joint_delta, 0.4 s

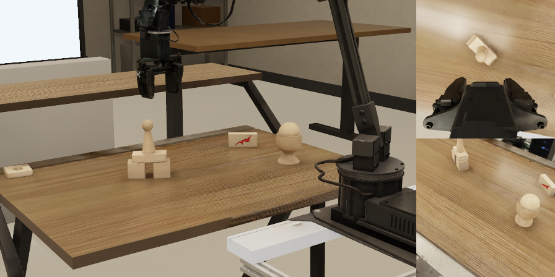R joints 24 16 -11 1 84 11, 342 151 163, 2 0 -100, 22 -98 0, 50. Camera -623 732 366, 79 -56 -25, -58 -82 -1

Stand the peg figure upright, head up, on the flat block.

done
